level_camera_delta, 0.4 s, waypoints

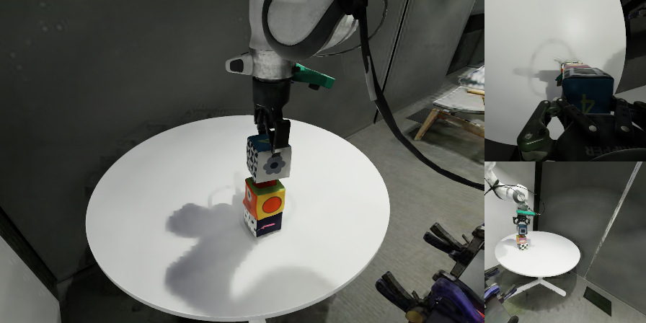R 46 304 490, -3 100 -2, 28 -1 -96, 70. Camera 549, -3 56 83, 100 5 0

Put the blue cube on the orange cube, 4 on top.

R487511498502491497460
